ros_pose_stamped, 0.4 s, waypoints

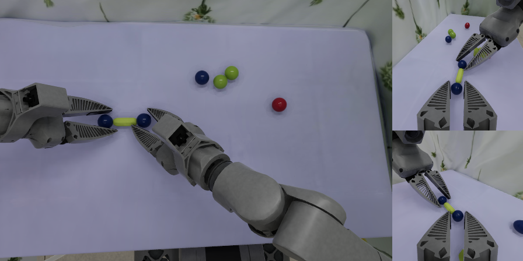R 593 183 26, 54 58 -62, 73 -68 0, 42. L 595 267 27, 15 -59 -80, -97 -25 0, 42. Camera 440 103 622, 21 -6 -98, -3 -100 5
right_pose: {position: {x: 0.5933, y: 0.1831, z: 0.0265}, orientation: {x: -0.824, y: -0.360, z: -0.402, w: 0.174}}
right_gripper: {position: 0.0423}
left_pose: {position: {x: 0.5954, y: 0.2665, z: 0.0266}, orientation: {x: 0.748, y: -0.582, z: 0.253, w: 0.195}}
left_gripper: {position: 0.0423}

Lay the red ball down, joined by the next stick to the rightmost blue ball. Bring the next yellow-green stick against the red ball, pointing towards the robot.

right_pose: {position: {x: 0.5867, y: 0.1737, z: 0.0478}, orientation: {x: -0.828, y: -0.346, z: -0.407, w: 0.168}}
right_gripper: {position: 0.0438}
left_pose: {position: {x: 0.5916, y: 0.2686, z: 0.0705}, orientation: {x: 0.764, y: -0.563, z: 0.252, w: 0.190}}
left_gripper: {position: 0.0436}
